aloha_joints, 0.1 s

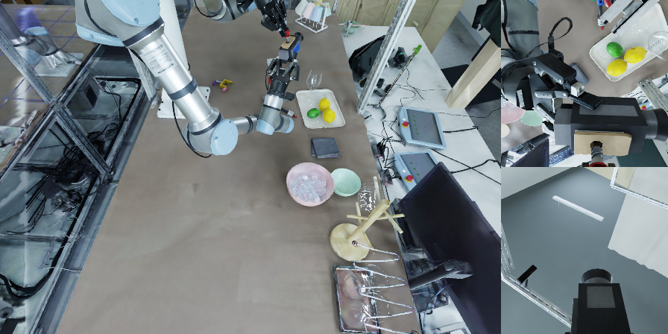R joints 40 -48 55 74 77 192, 538 -191 437, 26 65 71, -85 50 -15, 51. L joints -29 -178 -88 -67 -77 -220, 510 -191 522, 60 -15 -78, 45 87 18, 20. Camera 439 -1150 1009, -3 58 -82, 100 6 0
[-0.509, -3.104, -1.537, -1.172, -1.344, -3.836, 0.22, 0.697, -0.840, 0.967, 1.296, 1.347, 3.352, 0.58]

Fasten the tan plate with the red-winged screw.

[-0.508, -3.096, -1.535, -1.177, -1.345, -3.836, 0.00, 0.697, -0.840, 0.967, 1.296, 1.347, 3.352, 0.12]
